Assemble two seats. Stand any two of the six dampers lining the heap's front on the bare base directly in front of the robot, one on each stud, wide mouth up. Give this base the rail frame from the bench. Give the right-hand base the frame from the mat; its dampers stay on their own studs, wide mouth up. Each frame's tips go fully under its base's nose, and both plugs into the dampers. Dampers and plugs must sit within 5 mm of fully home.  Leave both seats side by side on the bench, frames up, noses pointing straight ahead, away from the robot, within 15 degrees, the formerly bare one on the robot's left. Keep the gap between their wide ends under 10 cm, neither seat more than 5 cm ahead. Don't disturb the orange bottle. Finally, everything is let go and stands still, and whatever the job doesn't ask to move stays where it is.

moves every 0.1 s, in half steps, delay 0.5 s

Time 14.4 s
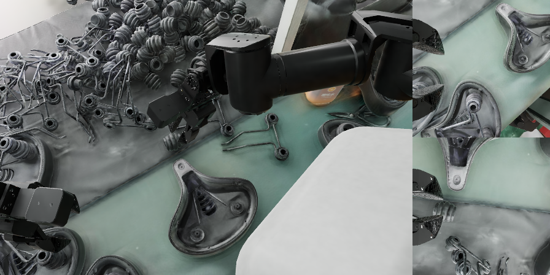C565 R482690331464592488439486578018e585612330 L435667275526597496486500401049e414586193

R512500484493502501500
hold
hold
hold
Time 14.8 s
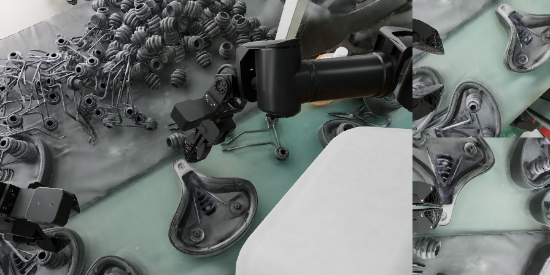C565 R488688317458586471441499581000e597618328 L435667275526597496486500401049e414586193

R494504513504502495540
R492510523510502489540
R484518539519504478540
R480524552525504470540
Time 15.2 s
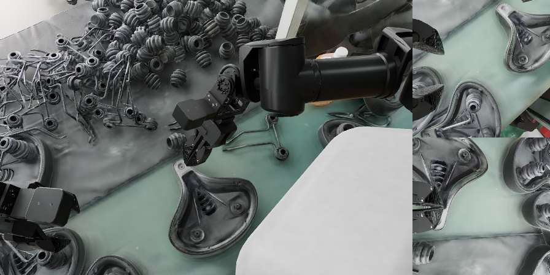C565 R489687314457584467441501581000e597618327 L435667275526597496486500401049e414586193

R470528565533504462529
R470534579538508456518
R472530571536506461507
R479526565531504466500
R488520550523504475500
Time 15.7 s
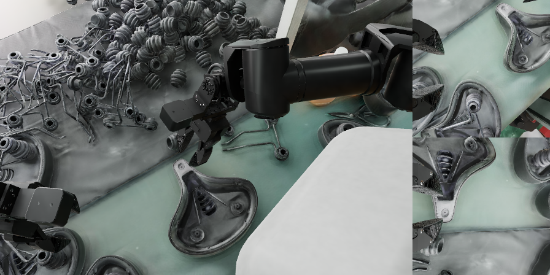C565 R487690320466591477444500583042e587616328 L435667275526597496486500401049e414586193

R490512535517504483500
R499506522509504491500
R502502510
R504500506
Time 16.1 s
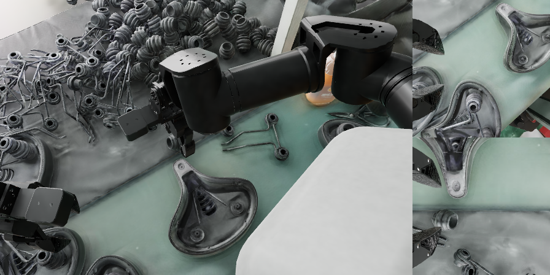C565 R481696333492600500447496584065e561609327 L435667275526597496486500401049e414586193

R503500504
R503500504
R502500505
R502500505
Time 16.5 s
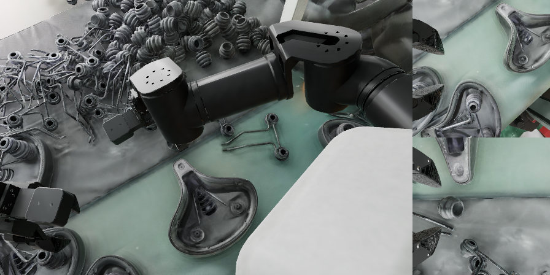C565 R479699338502599510448493585065e549607322 L435667275526597496486500401049e414586193

R503500504
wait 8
R499520502
R501540503
R504564500
R504572500
R504558500
R504540497
R499520497498500499460
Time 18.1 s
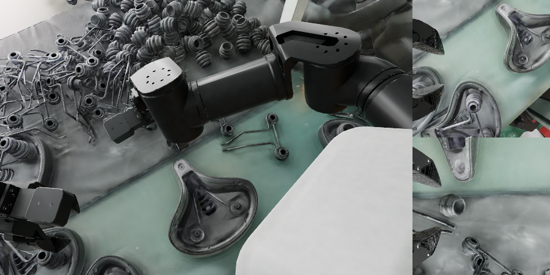C565 R479701340503599511448492585065e549608321 L435667275526597496486500401049e414586193

R500510496498500499460
R499504497500500500460
R499502497499500502460
R499502497499500502460
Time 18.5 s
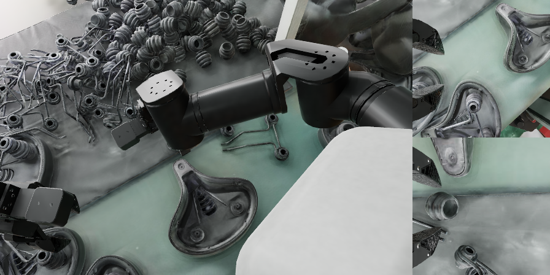C565 R480712341503599510448493585065e548614318 L435667275526597496486500401049e414586193

R500502496500500500460
R500502496
R498502495
R497504496
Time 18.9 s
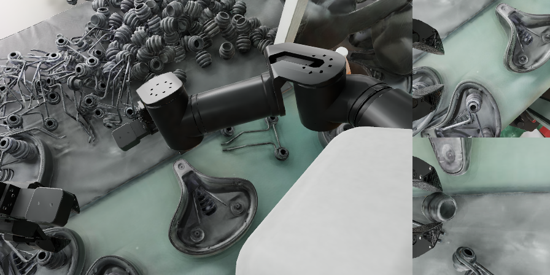C565 R480713341503599510448493585049e547614317 L435667275526597496486500401049e414586193

R499504497
R499502497
R500502496
R500502496
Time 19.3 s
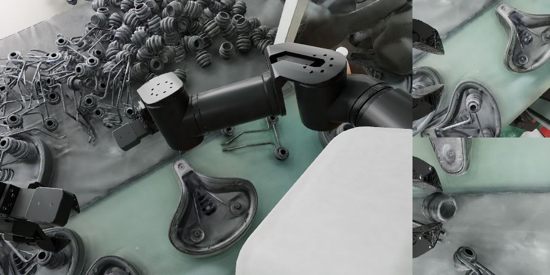C565 R480713341503599510448493585049e548615318 L435667275526597496486500401049e414586193

R499502497
R501502498
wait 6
R503482493
R507462485
R512432466494496508490
R513414449486496516490
R517410422472492531490
R514410399463488547490
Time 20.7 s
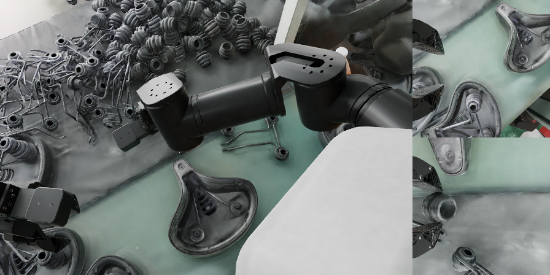C565 R480713340503599510448493585049e549614318 L435667275526597496486500401049e414586193

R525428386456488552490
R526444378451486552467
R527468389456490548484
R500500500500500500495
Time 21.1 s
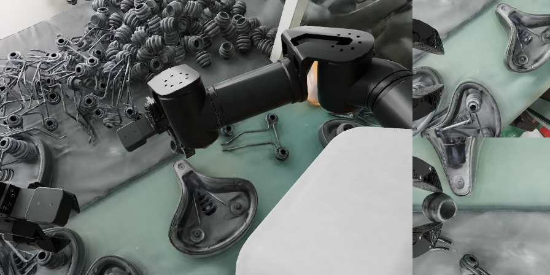C565 R484701331496600502447496584048e560612325 L435667275526597496486500401049e414586193

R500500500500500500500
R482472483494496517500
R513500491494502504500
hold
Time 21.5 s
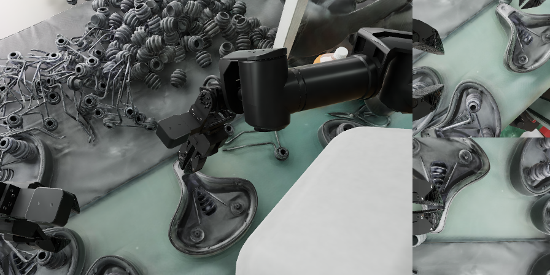C565 R488687308462588470439500579003e589618328 L435667275526597496486500401049e414586193

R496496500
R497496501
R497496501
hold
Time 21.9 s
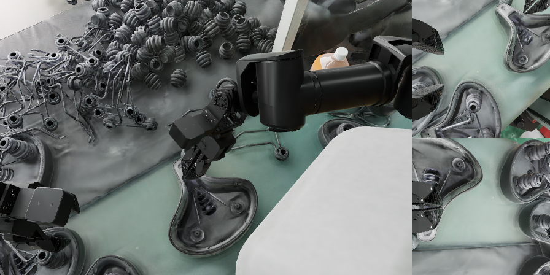C565 R489686306459585467438501579000e596621326 L435667275526597496486500401049e414586193

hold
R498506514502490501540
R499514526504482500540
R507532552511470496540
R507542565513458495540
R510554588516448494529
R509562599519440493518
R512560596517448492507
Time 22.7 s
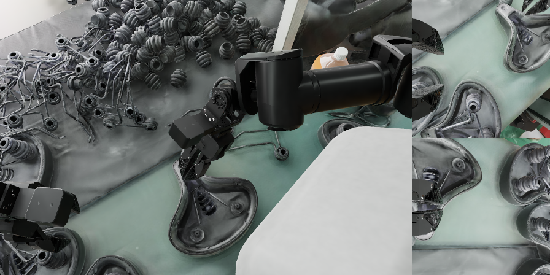C565 R488686306459585466434499575015e595620327 L435667275526597496486500401049e414586193

R508550581514454493500
R507536561511468494500
R504524544509482495500
R502512523504492497500
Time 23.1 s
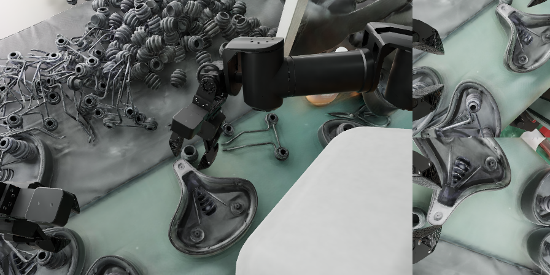C565 R489694319474589462412494547061e588616329 L435667275526597496486500401049e414586193

R502504510
R503500504
hold
hold
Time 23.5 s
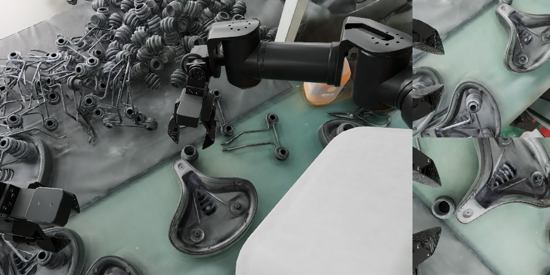C565 R490703333488593464402494518065e573616328 L435667275526597496486500401049e414586193

R501520494
R498538486
R498558477
R497566472
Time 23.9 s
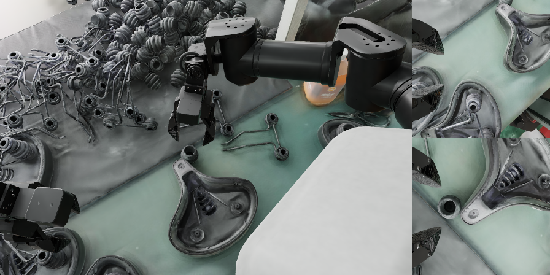C565 R490704335489593465402495516065e570616327 L435667275526597496486500401049e414586193

R499554478
R501538483
R501518494500500500460
R502508496500498500460
R503502499500500500460
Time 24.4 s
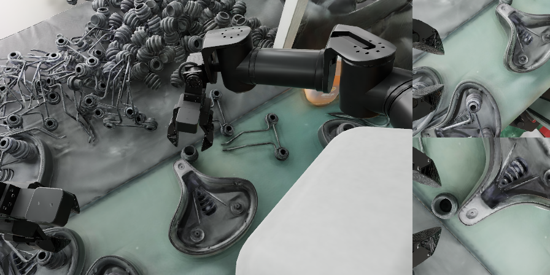C565 R489711332489593465402494516065e568618325 L435667275526597496486500401049e414586193

R503502499500500500460
R501502498500500500460
R500504500500500500460
R500504500
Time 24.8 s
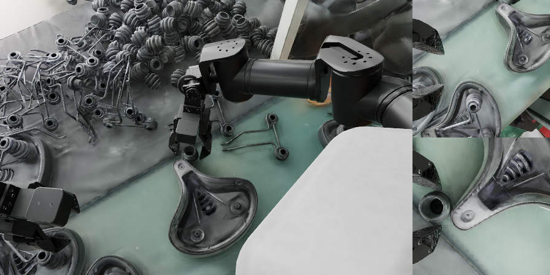C565 R488717330489593465401494516054e565621323 L435667275526597496486500401049e414586193

R501502498
hold
hold
hold
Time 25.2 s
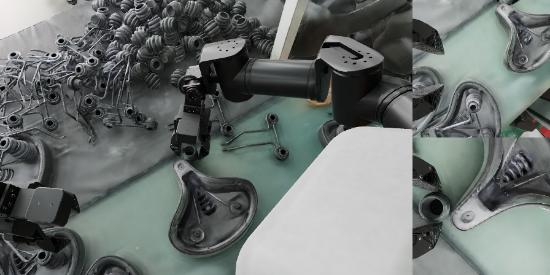C565 R489717330489593465401494516050e565621323 L435667275526597496486500401049e414586193

hold
hold
hold
R504484502
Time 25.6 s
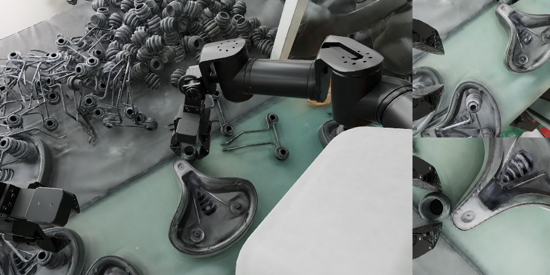C565 R488717330489593465401494516050e566621323 L435667275526597496486500401049e414586193

R506466507
R504436506
R500412504
R497416501
R497432501
R497462501
R495484502
R496494503
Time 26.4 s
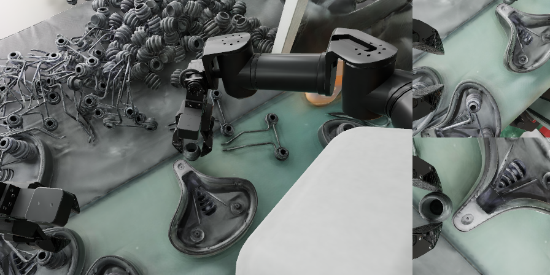C565 R491710330490593465401496516050e570618326 L435667275526597496486500401049e414586193

R497494501
R497494501
R497494501
R498496504
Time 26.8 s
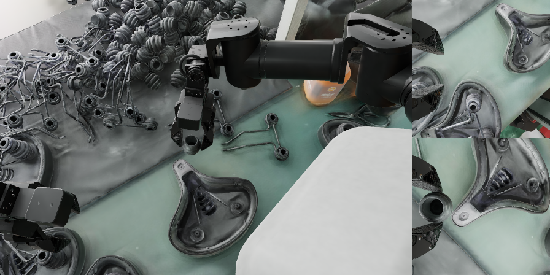C565 R491700330489593465401495516050e575614329 L435667275526597496486500401049e414586193

R496496503
R496494503
R496494503
R496494503
R502482492500498500490
R507468481
R505464452501484498490
R505470427501472498490
R504472401499464497490
R509474390500460496490
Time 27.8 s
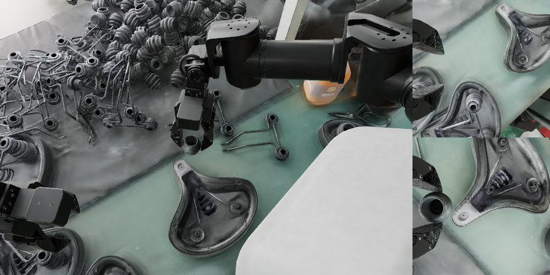C565 R491699329490593465401495516050e576614329 L435667275526597496486500401049e414586193

R506476397502462496490
R505478410502466496490
R503484437502476496490
R502488459501484498490
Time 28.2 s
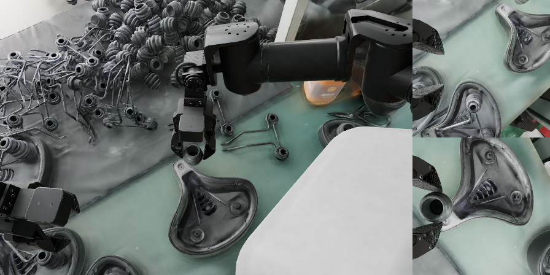C565 R493694318496593464400497503050e577612330 L435667275526597496486500401049e414586193

R501494483501492498490
R498496495
R497496501
R498496504
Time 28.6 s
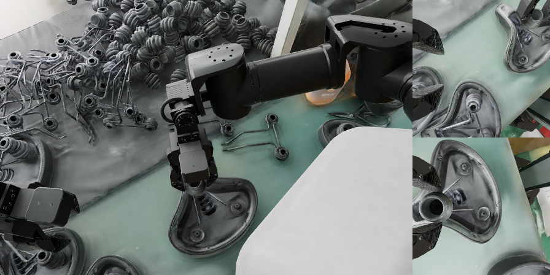C565 R495690298508593464402500478050e573612329 L435667275526597496486500401049e414586193

R498498504
R498498504
hold
hold
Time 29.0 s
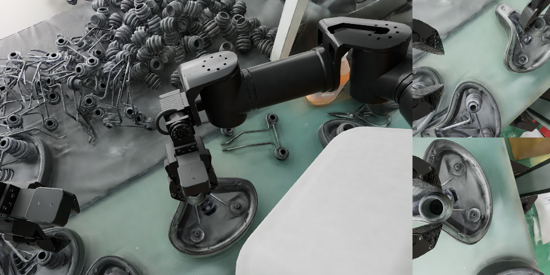C565 R495689294511593465404501473050e571612329 L435667275526597496486500401049e414586193

hold
hold
hold
R499504478
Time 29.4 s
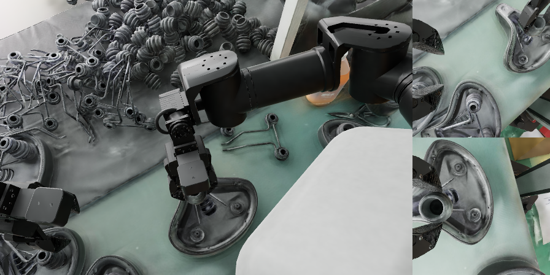C565 R495689295511593465404501473050e571612329 L435667275526597496486500401049e414586193

R500510458
R502516435
R503520428
R503518433
R503522446
R503524460
R505520471
R503520484
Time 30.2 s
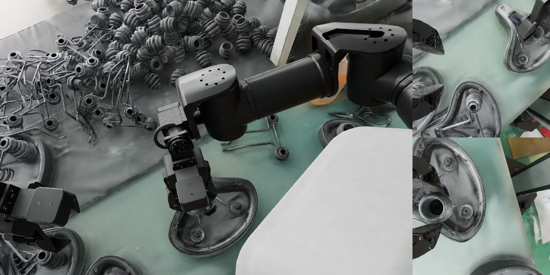C565 R494691287511593466403501474050e570613328 L435667275526597496486500401049e414586193

R502522490
R503522493
R503514495
R502512496
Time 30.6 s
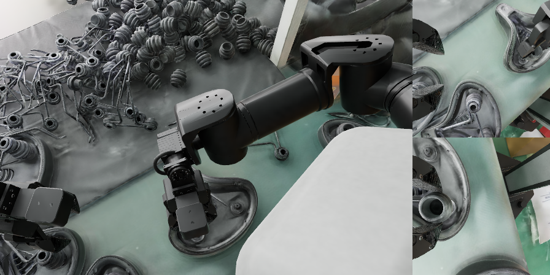C565 R495695277511593465404501473050e568616326 L435667275526597496486500401049e414586193

R502514496
R504514497
R502512496
R502512496
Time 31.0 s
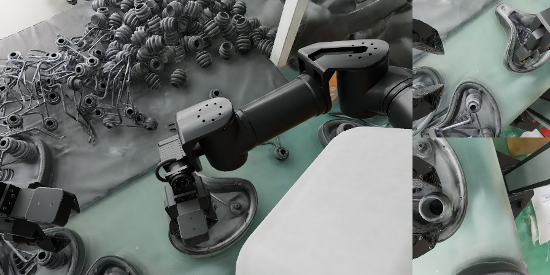C565 R495698275511593465404501473050e567618325 L435667275526597496486500401049e414586193

R503512495
R502508496
R502504496
hold
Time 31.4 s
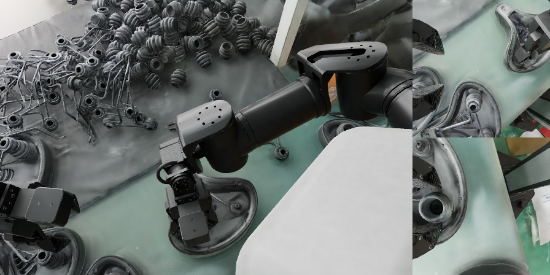C565 R495700275511593465404501473050e567619325 L435667275526597496486500401049e414586193

hold
hold
hold
hold
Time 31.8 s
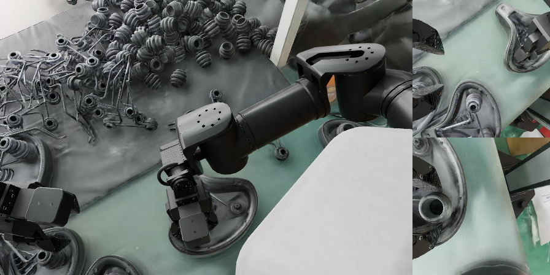C565 R495702275511593465404501473050e567619324 L435667275526597496486500401049e414586193

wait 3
R499500502500500500517
R499500502500500500517
R497486505500500500515
R498470510500500500507
R494444526500506500500
R493428539501512503500
R497448567501534507500
R507476589499554511500
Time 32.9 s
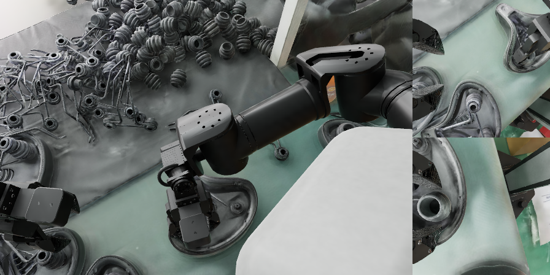C565 R496702274511593465404501473061e567619325 L435667275526597496486500401049e414586193

R520494609498568510500
R521496611497574512500e619510496
R521496616497576512500e612512486
R523496612496574514500
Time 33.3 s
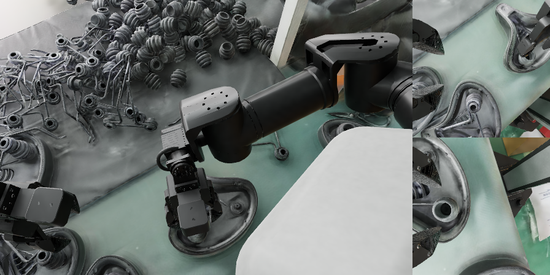C565 R495692280508593464402501481065e572616327 L435667275526597496486500401049e414586193

R523496617496576514500
R523498617497576512500
R523502617497574512500
R521504616497574512500
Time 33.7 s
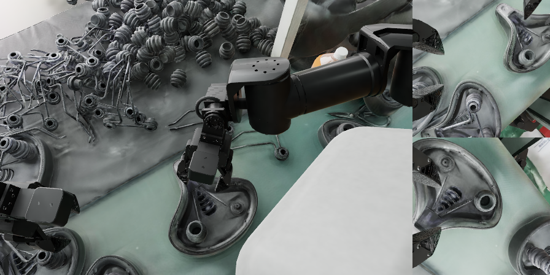C565 R498691303482592466405493530065e593615329 L435667275526597496486500401049e414586193

R525506617497576512500
R524506619496576514500
R525510622496576514500e505552465
R523514621497576512500e486566463
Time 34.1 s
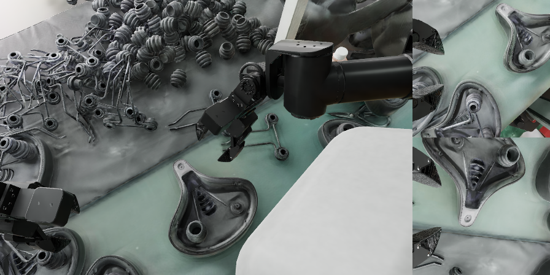C565 R502691327458589481437487576065e610616325 L435667275526597496486500401049e414586193

R522518614494576513500
R523516617493576515500
R524518619495578515500
R523522617495578515500
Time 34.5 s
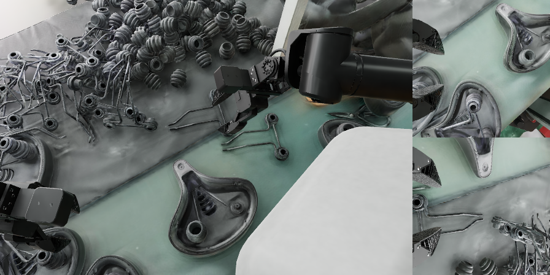C565 R507692352447585507487484598065e615621320 L435667275526597496486500401049e414586193

R522524614493576515500
R524524615493576515500
R520518604496568514500
R513514590496560514500
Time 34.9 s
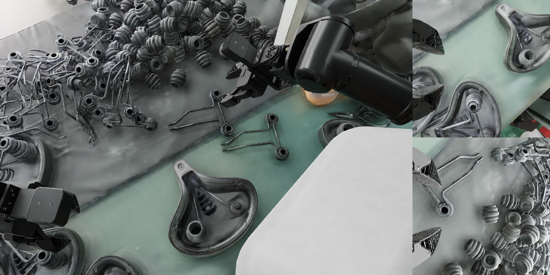C565 R512695377452580534542487590065e608634312 L435667275526597496486500401050e414586193

R507510565498544510500
R504504544497530507500
R501502522498514504500e487488514
R498496510e504492511
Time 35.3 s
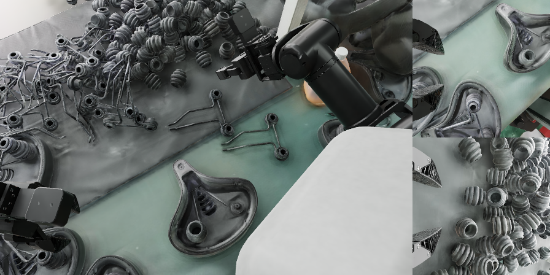C565 R518700401470578555583494555065e589644307 L435667275526597496486500401050e414586193

hold
hold
hold
hold
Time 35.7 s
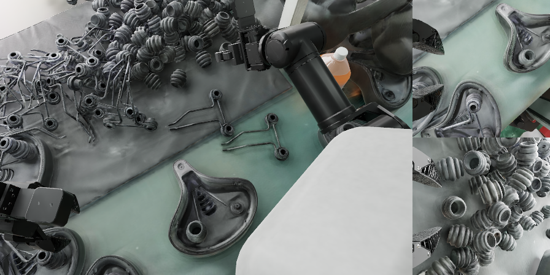C565 R520703413482577561596500529065e576643308 L435667275526597496486500401050e414586193

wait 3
R498506504502512501494
R494510508504524502494
R483518503504532502500
R483518508504538502500
R482524509503532504500e459480507
R487526514501526503500e470470521
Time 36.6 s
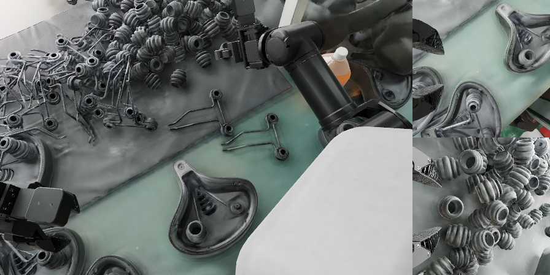C565 R520702414483577562596499527065e576642308 L435667275526597496486500401050e414586193

R501534522501514498500
R494534528
R498530523
R499520517
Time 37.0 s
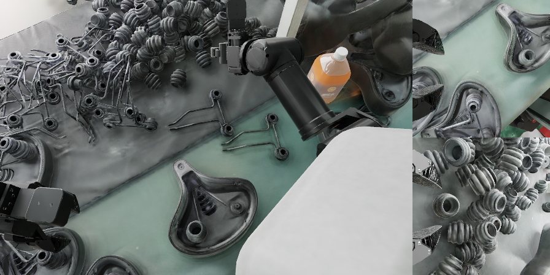C565 R518705417498574567600500503060e566641306 L435667275526597496486500401050e414586193

R497510507498498499460
R495504497498498499460
R495502497500500500460
R496502498500500500460
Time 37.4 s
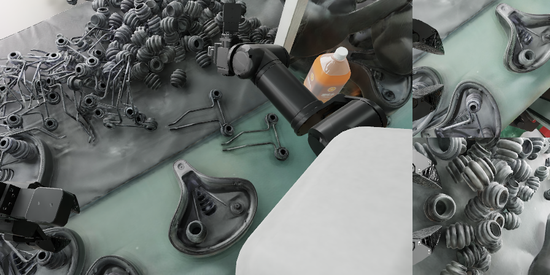C565 R518712422504574568600501494060e561634311 L435667275526597496486500401050e414586193

R497500496500500500460
R497500496500498500460
R497502496
R499504497e502494505
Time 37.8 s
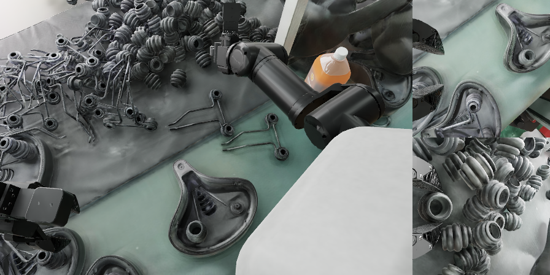C565 R518713424504574567600500494050e558629314 L435667275526597496486500401050e414586193

Re501494507
hold
hold
hold
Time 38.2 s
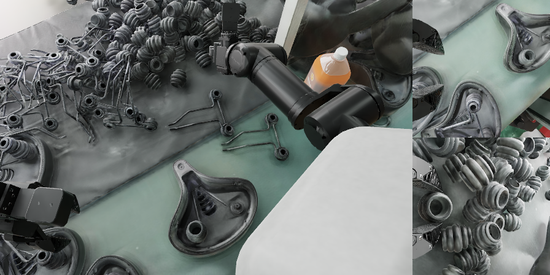C565 R517713423504574567600500494050e558629314 L435667275526597496486500401050e414586193

hold
R503480493
R508460488
R512440466499494502490
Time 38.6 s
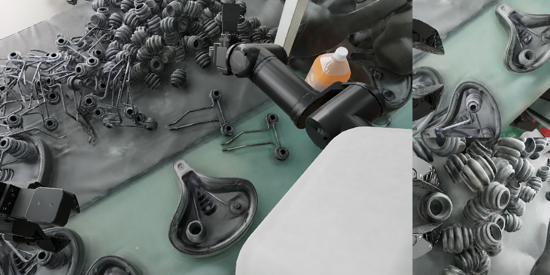C565 R517713423503574567600500494050e560630314 L435667275526597496486500401050e414586193

R514432441499486502490
R508442407499468502490e609564456
R504460378495456502490e621550459
R504472363495448497490
R499472360494446499490
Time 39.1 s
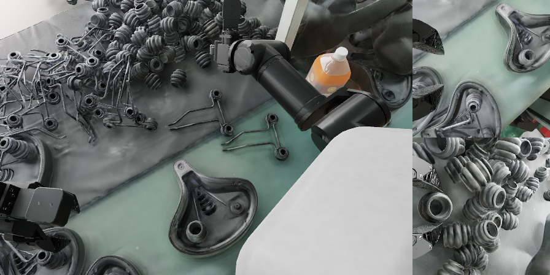C565 R518708420503575566600500495050e565635311 L435667275526597496486500401050e414586193

R500474363493448501490
R503478365493448501490
R502484362493448501490
R502484362493448501490
